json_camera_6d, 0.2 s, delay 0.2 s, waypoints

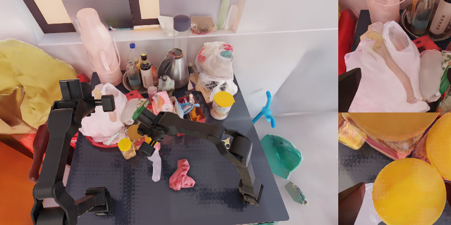R -81 129 863, -32 38 87, 47 -73 49, 81. L -299 -49 743, -3 -28 96, 100 -6 2, 86. Camera 877, -2 -56 -83
{"right": {"position": [-0.081, 0.129, 0.863], "rotation": [-0.824, -0.564, -0.052, 0.469, -0.732, 0.493], "gripper": 0.081}, "left": {"position": [-0.299, -0.049, 0.743], "rotation": [-0.054, -0.958, -0.281, 0.998, -0.062, 0.018], "gripper": 0.086}}

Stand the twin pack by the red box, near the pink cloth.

{"right": {"position": [-0.081, 0.129, 0.863], "rotation": [-0.824, -0.564, -0.050, 0.474, -0.735, 0.484], "gripper": 0.022}, "left": {"position": [-0.299, -0.049, 0.743], "rotation": [-0.054, -0.958, -0.282, 0.998, -0.062, 0.018], "gripper": 0.086}}
